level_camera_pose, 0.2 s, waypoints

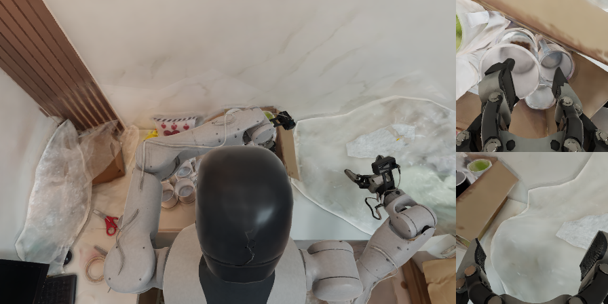R 453 937 398, -37 27 89, 92 0 39, 121. L 148 1001 494, 28 95 16, 49 0 -87, 43. Camera 1221, -1 90 43, 100 1 0
R613734349463527589592500539121 L537750374528595516549500413043

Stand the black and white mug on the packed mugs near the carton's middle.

L525730366529594517549500413044
